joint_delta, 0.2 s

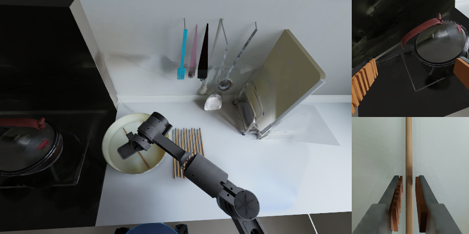R joints -142 -113 28 -91 72 18, 483 37 47, 35 24 -90, 57 -82 0, 11. L joints -113 14 -107 -110 118 -6, 280 491 409, 77 -2 -64, -34 -86 -38, 68. Camera 202 -100 713, 54 -7 -84, -5 -100 5

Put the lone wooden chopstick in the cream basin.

R500500500499499500505 L500500500500500500499
